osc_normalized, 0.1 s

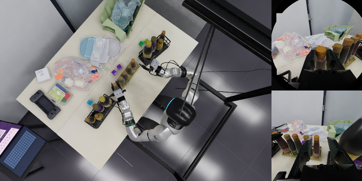R 365 -148 197, 98 17 -9, 17 -99 0, 41. L 425 70 153, 89 -45 -9, -45 -89 0, 24. Camera 157 174 1410, 10 -12 -99, -78 -62 0

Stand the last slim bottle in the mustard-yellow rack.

[0.000, 0.000, 0.000, 0.000, 0.000, 0.000, -0.06, -0.001, 0.000, -0.017, -0.001, 0.000, -0.011, 1.00]
